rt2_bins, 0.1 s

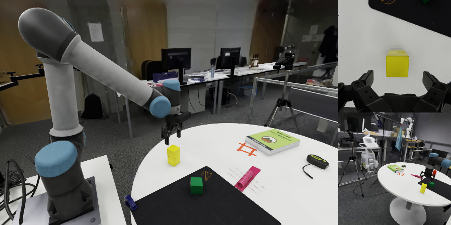R 475 58 147, 0 0 -100, -93 -36 0, 85. Camera 127 -581 590, 43 83 -37, 88 -47 -3

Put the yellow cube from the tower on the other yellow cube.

1 128 128 128 128 128 128 1
